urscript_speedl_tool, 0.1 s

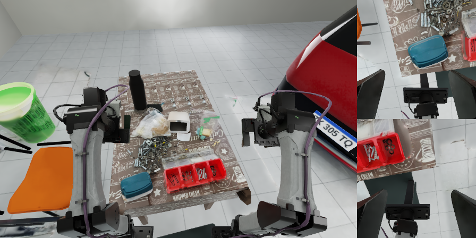R 323 552 366, 0 89 46, 100 0 -1, 87. L -228 546 367, -1 87 49, 100 0 1, 87. Camera 867, 3 75 66, 100 -3 0

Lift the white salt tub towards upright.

speedl(in_tool([0.048, -0.094, 0.060, 0.26, 0.44, -0.21]), a=5) # right
rq_move(0) # right
speedl(in_tool([0.000, 0.000, 0.000, 0.00, 0.00, 0.00]), a=5) # left
rq_move(0) # left
